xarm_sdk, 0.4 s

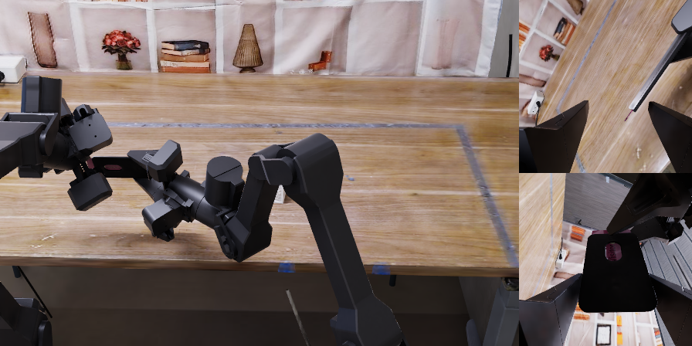R 352 133 164, 49 85 17, -33 0 94, 61. L 354 216 184, 78 -16 -61, -60 -50 -63, 60. Camera -656 -101 855, 82 2 -57, 2 -100 0
right.set_servo_cartesian([352.4, 132.7, 164.3, 79.6, 16.3, 147.1])
right.set_gripper_position(598)
left.set_servo_cartesian([354.4, 216.4, 184.4, -134.0, -28.9, -76.8])
left.set_gripper_position(595)

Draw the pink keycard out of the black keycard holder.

right.set_gripper_position(391)
left.set_servo_cartesian([351.3, 216.6, 185.3, -140.5, -23.3, -82.3])
left.set_gripper_position(458)
